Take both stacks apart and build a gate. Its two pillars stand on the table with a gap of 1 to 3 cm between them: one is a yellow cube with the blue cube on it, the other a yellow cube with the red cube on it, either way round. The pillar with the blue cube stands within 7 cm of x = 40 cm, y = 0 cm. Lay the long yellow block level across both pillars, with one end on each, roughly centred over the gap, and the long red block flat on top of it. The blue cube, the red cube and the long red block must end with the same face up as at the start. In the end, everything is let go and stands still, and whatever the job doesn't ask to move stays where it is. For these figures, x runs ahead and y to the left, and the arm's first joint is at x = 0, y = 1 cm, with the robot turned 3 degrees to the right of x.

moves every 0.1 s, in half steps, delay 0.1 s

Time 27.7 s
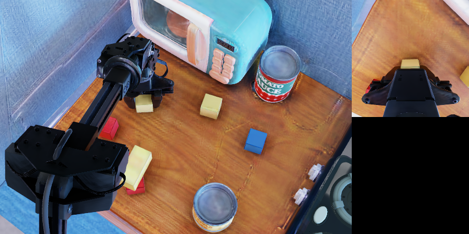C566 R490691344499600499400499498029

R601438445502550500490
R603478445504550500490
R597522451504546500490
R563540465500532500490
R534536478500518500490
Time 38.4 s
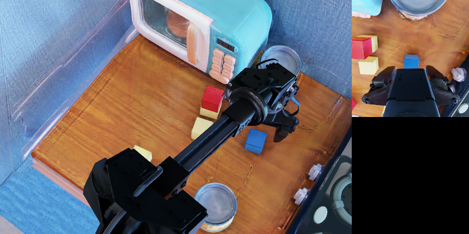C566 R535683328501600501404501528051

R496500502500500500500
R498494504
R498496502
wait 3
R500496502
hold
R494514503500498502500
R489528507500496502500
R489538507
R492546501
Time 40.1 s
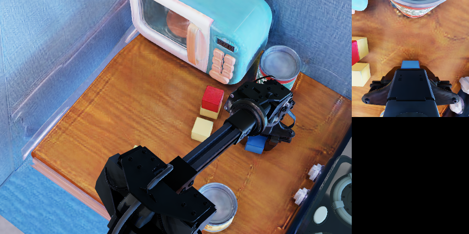C566 R535692328500600500404500528029

R498502500500500500489
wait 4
R480482502498502500490
R458462503496504500490
R430444508
R416424519500502496490
R414438525503502494490
R422460525505500493490
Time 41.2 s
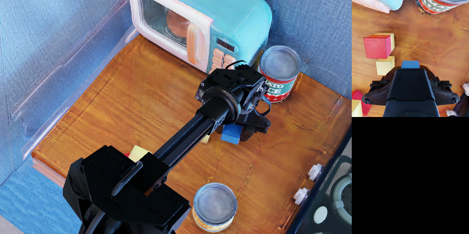C566 R523683330500600501405500532029

R443494514502500496490
R464518506498498498490
R490510501
R504496500498500498490
R506494499
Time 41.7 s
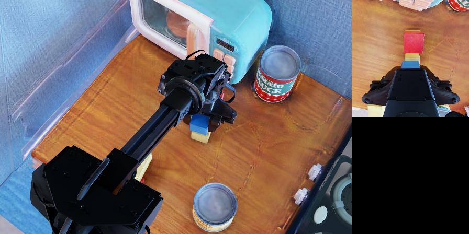C566 R512682332500600501406499533029

R504498500
R502498498
R504498498
R504498500
R504496500
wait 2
R502498498
R502498498
R504498500
R504496500
R504498498
R516504502502504498490
R527510507502506496490
R523514506500506496490
R514514502
R508512497
R503512494498500498490
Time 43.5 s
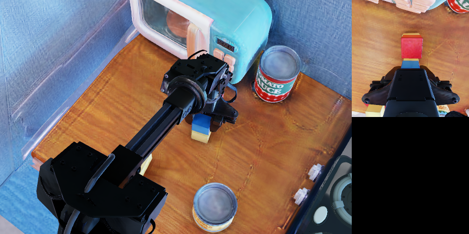C566 R513684333500600500406500534029

R502506496498500500514
R498498502500498500514
R498500502500498500510
hold
hold
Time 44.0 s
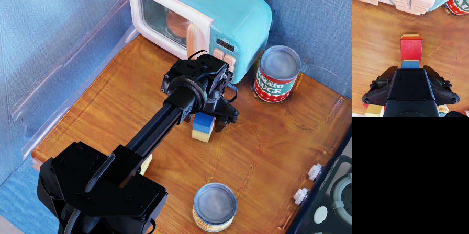C566 R514685334501600501406500534041

hold
R506476499500502498511
R512450499502502498511
R485446492500500500506
R462444486498498500500
R443458472502500498500
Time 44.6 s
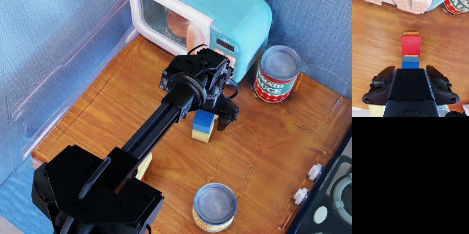C566 R513679333500600501406500534051

R433480457504504496500
R418488445504502498500
R413488437502502498500
R417490439502504498500
R424494448502502498500
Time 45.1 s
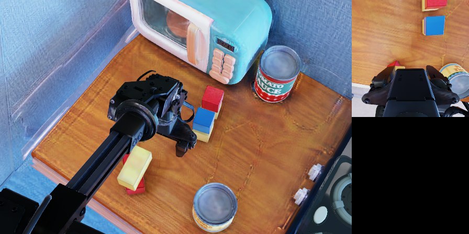C566 R495676320499600499408500540051

R450504465
R472510479504498498500
R489508491
R498500498500500500500
R502496504
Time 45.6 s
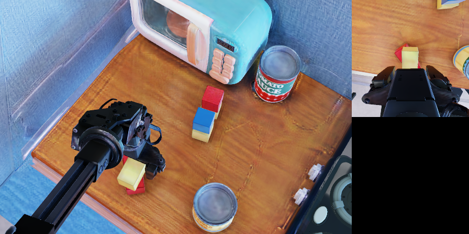C566 R486678313499600500409500541051

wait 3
R498514498498500498500
R496532498496498498500
R498538500
R496542496
R497534492496500500466
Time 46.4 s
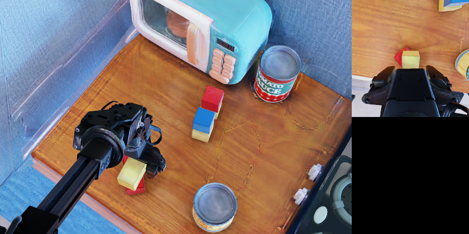C566 R487682314500600501409500541051

R497524494496500500466
R500510498500500500479
R502500500502500500489
R502502500500500500489
R500504500500500500489
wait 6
R517482512
R537464524498502504490
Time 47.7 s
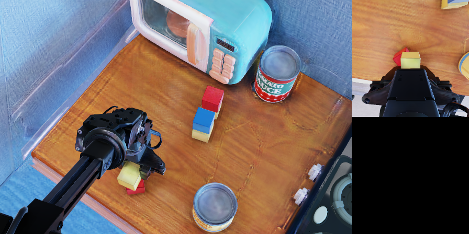C566 R486684314500600500409500541029

R558444548498500504490
R581432564500500502490
R588448573502498502490
R592468572
R586490565498500504490
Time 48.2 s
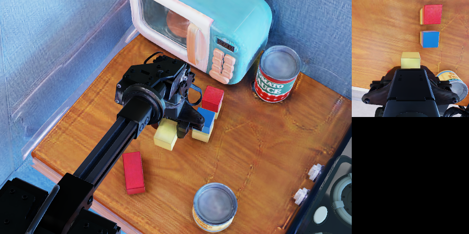C566 R502672328501600501407501538029

R576504556498498504490
R553512541502498502490
R533516529504500500490
R509508511
R496496500498500502490
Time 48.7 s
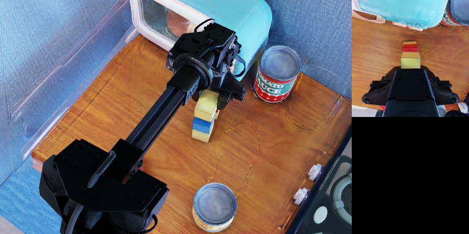C566 R516675339501600500407500536029

R496490496
R498490500
R498492500
R498492500
R498490500
R498492500
R498490500
R498492500
R498492500
R498490500
R500490500
R498492500
R498492500
R498504498
R497518494500502504490
R500512496
R498510496
R498504498
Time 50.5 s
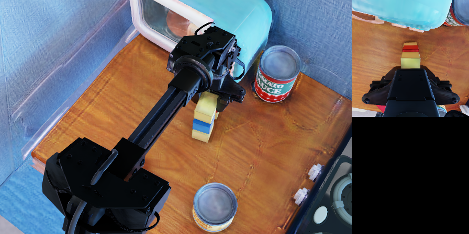C566 R516677339500600500407500536029

R500502498
R500498500500500500514
R500496500500500500513
R498496498500500500510
hold
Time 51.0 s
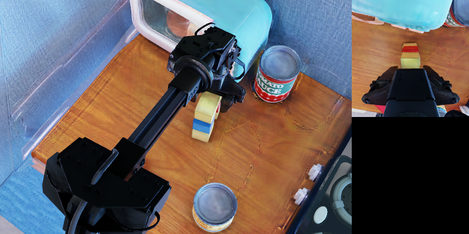C566 R516677339500600501407500536040

hold
R500496500
R500496498
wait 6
R500470502502500500510
R502442502504500500510
R483436496502494500506
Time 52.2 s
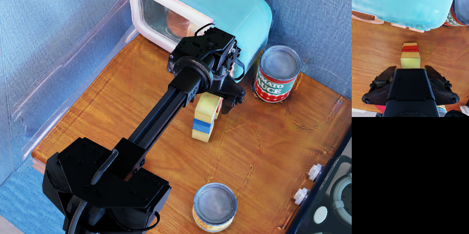C566 R515677338500600500407500536048

R465432492500486500500
R449450473502474498500
R441470456505468493500
R421494438504462496500
R410506429504458496500
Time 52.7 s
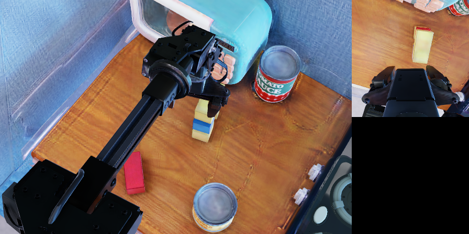C566 R506667331500600500402500521051

R410530429502458498500
R414546433502458498500
R434562447498468498500
R452572461496476500500
R476558481496488500500
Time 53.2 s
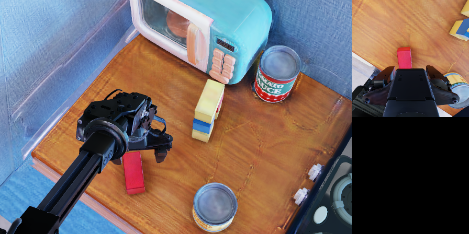C566 R487678315500600501400500492051

R489542491
R500520500498500500500
R504504502500500500500
hold
hold
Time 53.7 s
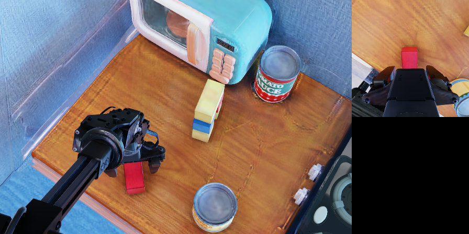C566 R485685313500600500401500489051

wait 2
R498512500
R496526500500500498500
R496538498
R497544494
R497534492496500500466
R495524492496500500466
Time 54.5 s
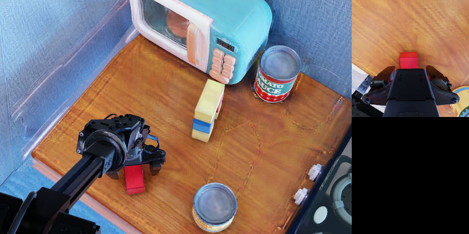C566 R485691314500600501401500489045

R500508498498500500479
R502500500500500500490
R502502498498500500489
R500502500498500500489
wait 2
R504474504502502500490
R511448509504506500490
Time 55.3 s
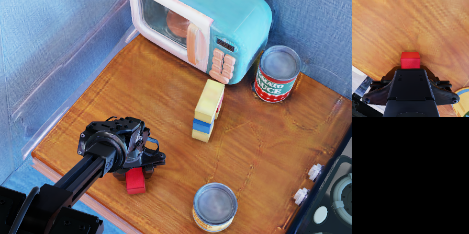C566 R485692314500600501401500489029

R524422521504516502490
R540398538508522501490
R566402553504532500490
R579412562498540502490
R590430573500542502490
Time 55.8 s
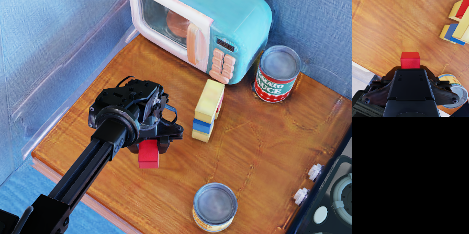C566 R494673321501600500400501503029

R594454572498544504490
R585482563498540504490
R576502556500534502490
R550516539502522502490
R531520529506512499490
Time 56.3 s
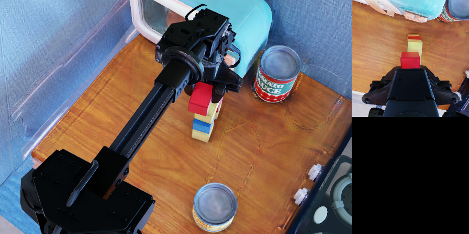C566 R514665337501600500406501534029

R511510511502506500490
R496500500498500502490
R496494498
R498494502
R498494502
R500496502
R500494502
R498494502
R498496502
R500494502
R500494502
R498494502
R500494502
R498494502
R498494502
R500508500
R500520498502498504490
R500520498
